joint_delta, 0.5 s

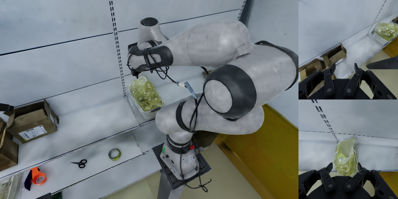R joints 3 -43 1 -164 -4 136 4, 377 -370 285, 28 -4 -96, 4 -100 5, 89. L joints -16 -69 3 -169 -11 130 25, 322 268 373, 44 -32 -84, -58 -81 1, 70. Camera -307 -83 874, 62 -29 -73, -42 -91 0

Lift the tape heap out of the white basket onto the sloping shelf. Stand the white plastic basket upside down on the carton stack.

R505554520516501510518500 L255659541521412636659483
